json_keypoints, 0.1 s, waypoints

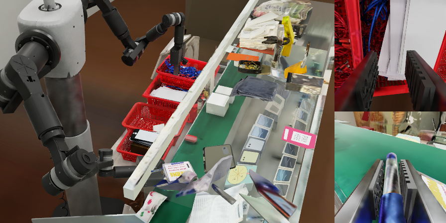R 547 -299 150, 89 41 -21, 42 -91 -1, 15. L 481 331 229, -3 -17 -99, -17 -97 17, 24. Camera 697 -1509 1366, -11 79 -60, 99 14 0
{"right": {"points": [441.0, -348.5, 175.8, 540.0, -283.2, 150.3, 554.6, -314.8, 150.1]}, "left": {"points": [484.1, 351.6, 346.8, 477.4, 309.8, 232.4, 484.7, 352.8, 224.8]}}

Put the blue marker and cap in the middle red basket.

{"right": {"points": [433.6, -346.0, 183.4, 533.6, -283.0, 158.2, 545.8, -309.0, 157.9]}, "left": {"points": [484.7, 353.1, 346.0, 477.3, 311.0, 231.8, 484.5, 352.8, 224.0]}}
